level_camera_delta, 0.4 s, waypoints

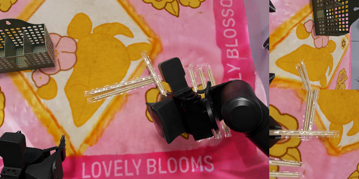R 91 895 244, -20 88 43, 91 0 42, 9. L -235 859 142, 10 61 79, 99 -3 -11, 105. Camera 952, 0 96 29, 100 0 0

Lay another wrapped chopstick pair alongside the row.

R535511466500521500491
